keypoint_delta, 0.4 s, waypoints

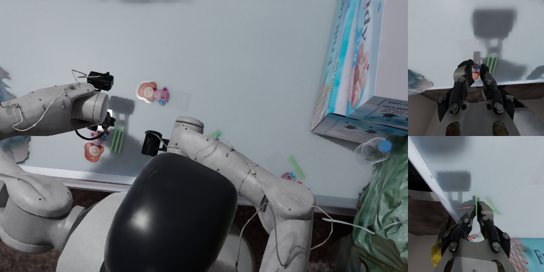R -41 1689 213, 0 100 1, 22 -1 97, 2. L -293 1684 294, 0 100 0, 98 0 -21, 13. Camera 1737, 0 99 15, 100 0 0

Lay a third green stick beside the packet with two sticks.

R610500484502499514509498502 L526500497503501495496500504
